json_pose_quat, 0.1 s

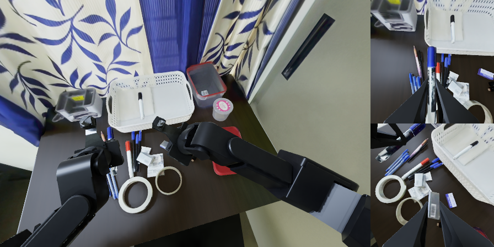R 395 71 111, 23 55 -80, 92 -38 0, 22. L 385 254 114, 57 17 -80, 28 -96 0, 15. Base. Camera 220 24 553, 50 0 -86, 0 -100 0
{"right": {"position": [0.395, 0.071, 0.111], "rotation": [0.176, -0.790, -0.526, -0.262], "gripper": 0.022}, "left": {"position": [0.385, 0.254, 0.114], "rotation": [0.044, -0.940, -0.134, -0.311], "gripper": 0.015}, "base": [0.000, 0.000, 0.000]}

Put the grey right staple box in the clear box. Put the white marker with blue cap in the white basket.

{"right": {"position": [0.396, 0.071, 0.112], "gripper": 0.012}, "left": {"position": [0.389, 0.256, 0.121], "rotation": [0.044, -0.936, -0.135, -0.322], "gripper": 0.008}}
